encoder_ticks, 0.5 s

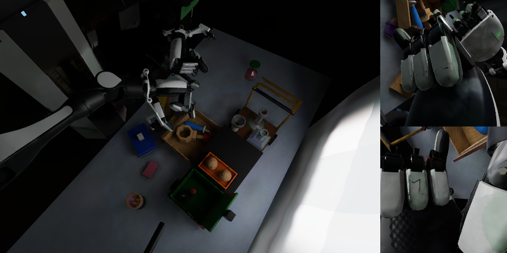R joints -21 -90 45 -90 -39 -31, 378 94 136, 29 -7 -96, -33 -94 -3, 60, tips 38 110 70, 39 25 76, 23 74 8, 39 72 -5, 53 72 -17. L joints 98 -41 42 13 -82 134, 315 276 129, 49 7 -87, 22 -98 4, 53, tips 28 -111 74, 30 -33 77, 20 -74 9, 32 -73 -5, 47 -73 -20. Camera 578 -108 717, -26 32 -91, 77 63 0
1809,1021,2558,1023,1602,1701,60,38,110,70,39,25,76,23,74,8,39,72,-5,53,72,-17,3158,1586,2527,2201,1113,3572,53,28,-111,74,30,-33,77,20,-74,9,32,-73,-5,47,-73,-20

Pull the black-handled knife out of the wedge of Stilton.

1871,976,2488,1098,1456,1887,43,39,105,69,40,31,75,23,74,8,39,72,-5,53,72,-17,3215,1446,2658,2408,1043,3706,63,28,-112,74,30,-32,77,19,-74,9,32,-73,-5,47,-73,-20
